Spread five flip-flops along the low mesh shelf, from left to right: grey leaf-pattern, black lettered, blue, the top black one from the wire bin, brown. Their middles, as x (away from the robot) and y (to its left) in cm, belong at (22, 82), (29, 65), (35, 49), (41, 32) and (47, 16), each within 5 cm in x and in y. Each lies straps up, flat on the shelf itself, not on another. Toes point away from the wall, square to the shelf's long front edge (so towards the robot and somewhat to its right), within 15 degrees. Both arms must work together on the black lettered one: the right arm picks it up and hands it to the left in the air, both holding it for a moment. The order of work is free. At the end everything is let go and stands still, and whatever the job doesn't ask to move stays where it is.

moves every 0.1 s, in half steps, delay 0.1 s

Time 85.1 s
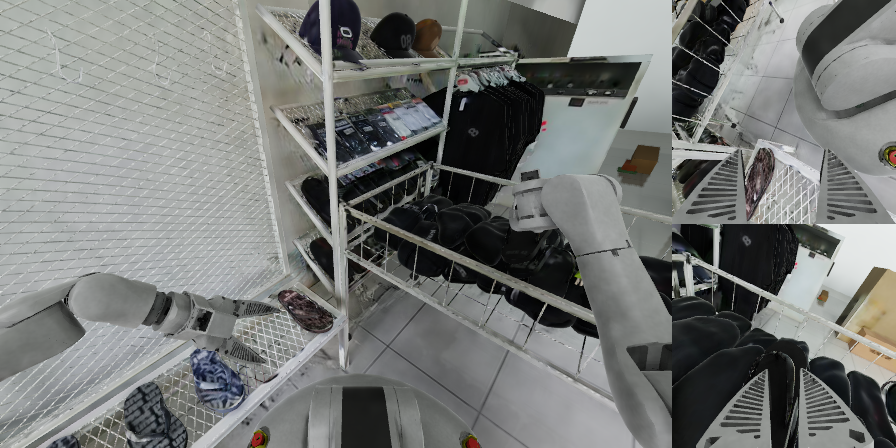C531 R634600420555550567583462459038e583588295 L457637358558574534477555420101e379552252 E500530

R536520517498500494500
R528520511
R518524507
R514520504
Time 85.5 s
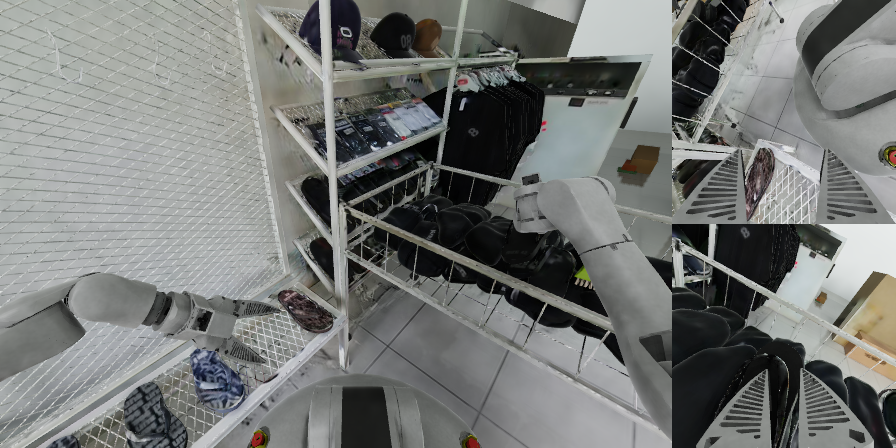C531 R640603424557549566582459460038e588586296 L457637358558574534477555420101e379552252 E500530

R510518502
R506510502
R500506500
hold
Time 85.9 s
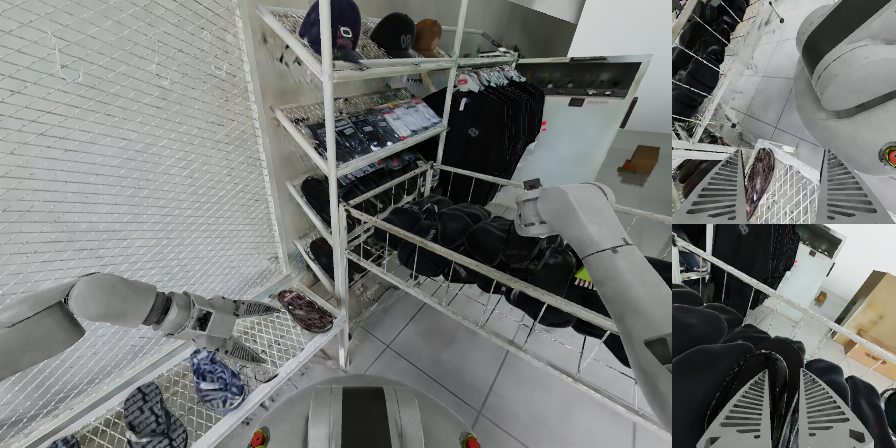C531 R642606424557549566582459460038e589586295 L457637358558574534477555420101e379552252 E500530

hold
R498502500498500498462
R498502500498500498462
R500500500500500498481
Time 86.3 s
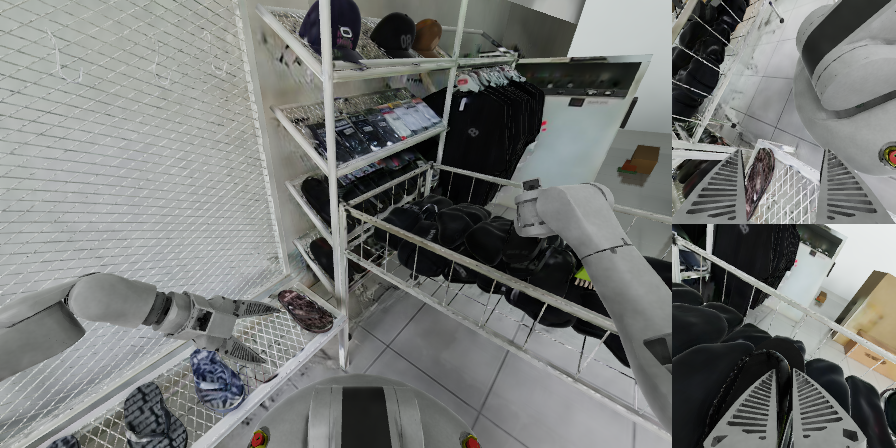C531 R642606424557549566582458460014e589586295 L457637358558574534477555420101e379552252 E500530

R500498500500500500491
R500498500500500500491
R500498500500500500491
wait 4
R498486502504498502491 L504504504500502500460
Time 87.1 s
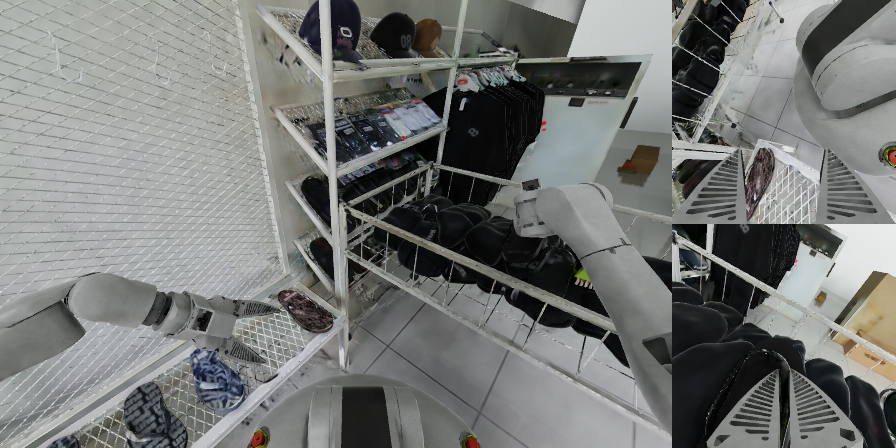C531 R642606424557549566582458460010e589586295 L457637358558574534477555420101e379552252 E500530

R496472504506496504491 L510508508500502500460
R494444506512492510491 L510508514500502500460
R490422506516490514491 L512510516500502500479
R474406503520484515491 L508508518502502500488
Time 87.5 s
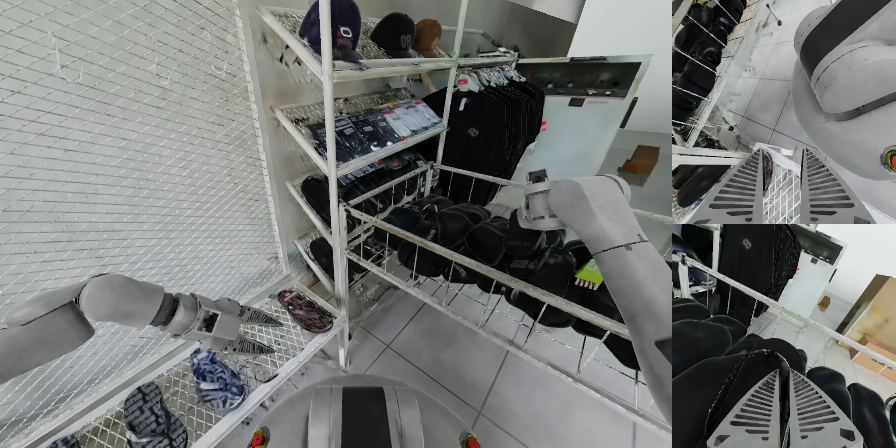C531 R641597426553547571585464461010e592585294 L459640358559574532476554419042e380553255 E500530

R452404499520478515491e547492471 L506506518e506520512
R425430482516472512491e551500455 L506504514e506520508
R413452470512470506491 L508504508
R393486463504466504491 L500502506
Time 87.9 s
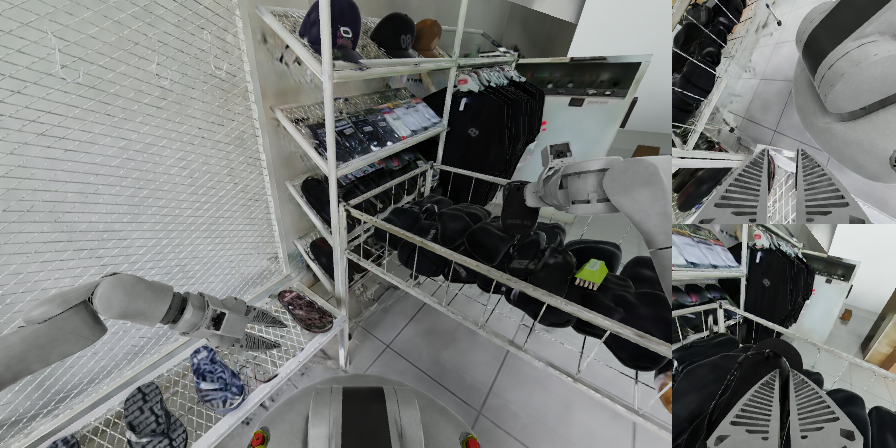C531 R629580424536541584593477472010e599585289 L462641361560574532475555420035e381555257 E500530

R387500459500466502491 L496502504
R389506457500466500491e548498435 L496502502
R387506457500466500491e554490432 L496504500
R395502457502468500491 L496504500
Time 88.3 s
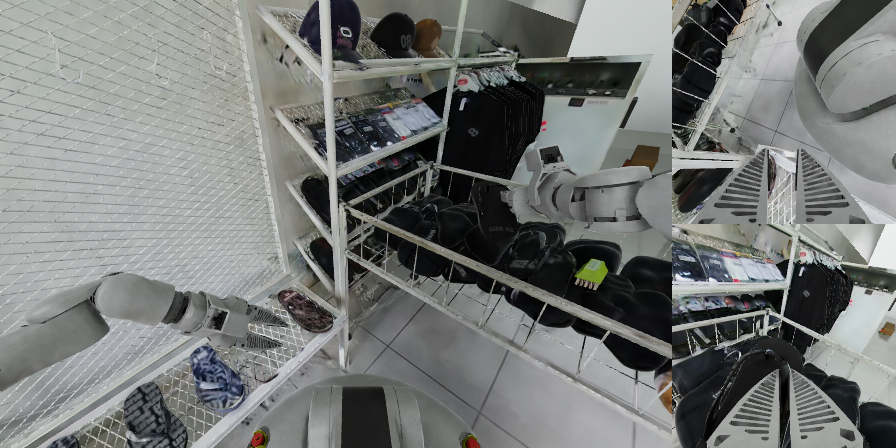C531 R606578417513540591598479495010e606586278 L462641361560573532475555420035e381556257 E500530

R391502459502468502491 L496502500
R385504457500466502491
R385502457500466502491e535480457
R385500457502468502491e533478461
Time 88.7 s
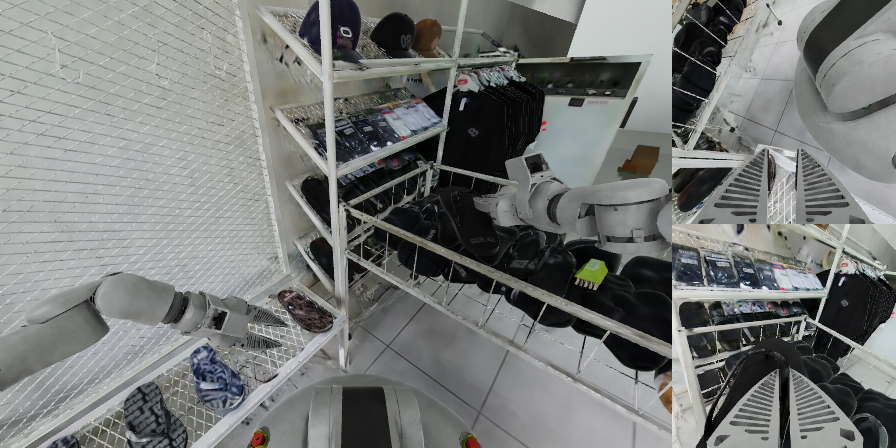C531 R583578409492539592596480517010e612584269 L462641361560574532475555420035e381556257 E500530

R387500459502468502491
R385500457500466504491
R387498459500466502491
R389502461502466500491
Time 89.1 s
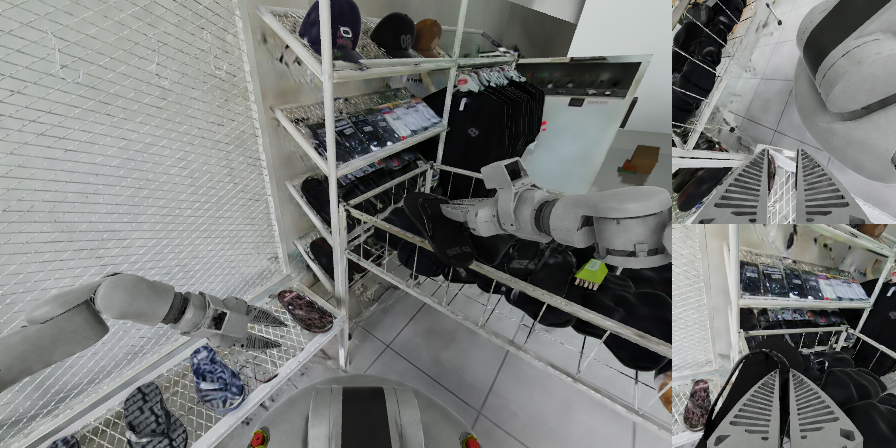C531 R560578401470538588590481539010e616581263 L461641361560574532475555420035e381556257 E500530

R387508461504466500491
R387520463506466498491
R389532467506464496491
R393544471508462492491
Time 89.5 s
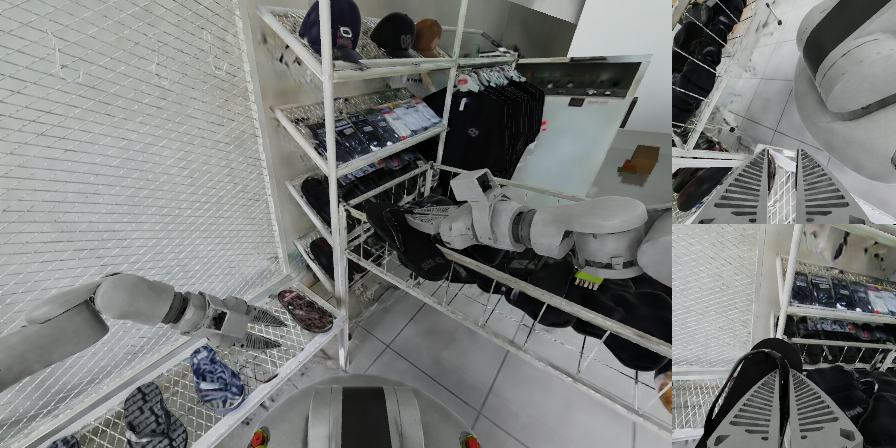C531 R537581393450536579578479559010e618580262 L461641361559574532475555420035e381556257 E500530

R403548481512464490491e496504506
R410556485514464490491e488512512
R410560489516464490491
R412560490516464488491
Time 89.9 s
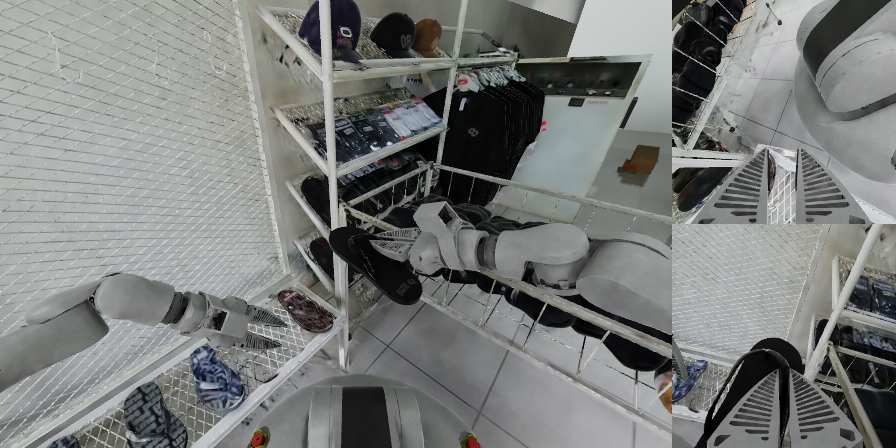C531 R516594388433536565557469576010e617581263 L461641361559574532475555420035e381556257 E500530

R412556492516464488491
R412554494518464490491
R410556493518464490491
R408558493516462490491
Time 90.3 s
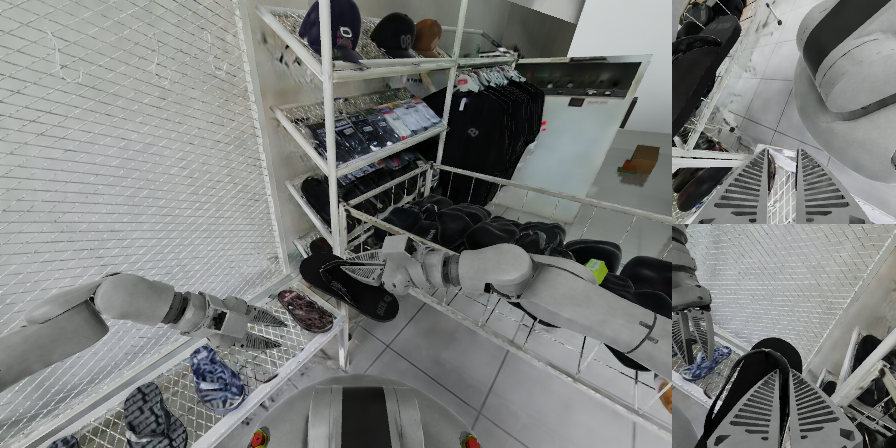C531 R498610385422537550533456584010e611585270 L461641361559574532475555420035e381556257 E500530

R408558493514462490491
R408558493516464490491
R406560491516464490491
R404560489514462490491
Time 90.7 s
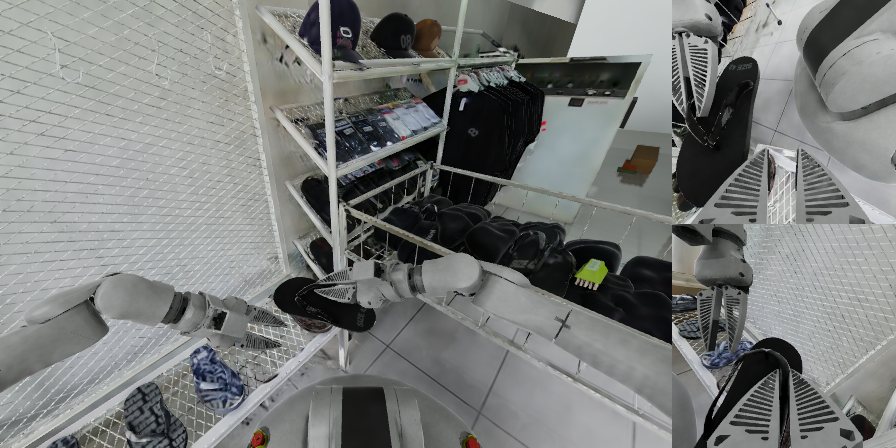C531 R481625382415541532506446584010e598589281 L461641361559574532475555420035e381556257 E500530

R404558491514462490491
R416546490514466492491
R426536486512470494491
R451502477508480496491
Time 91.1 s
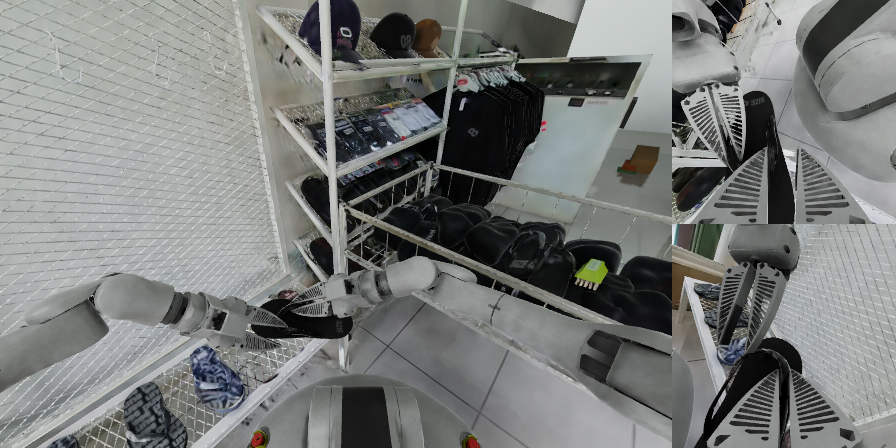C531 R464638380412546515482440578010e583590294 L461641361559574532475555420035e381556257 E500530

R473474473504490498491
R491472474
R501480482
R506484488
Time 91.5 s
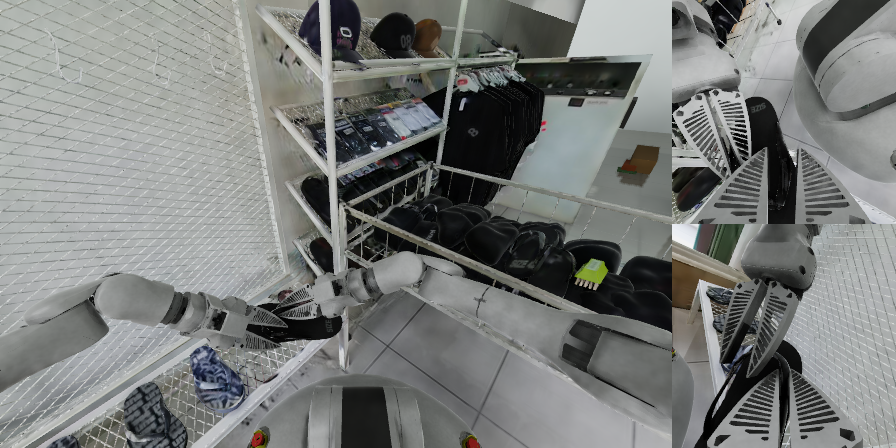C531 R458635375412547510475438574010e580589296 L461641361559574532475555420035e381556257 E500530

R506484490
R504490494
R502496498
hold
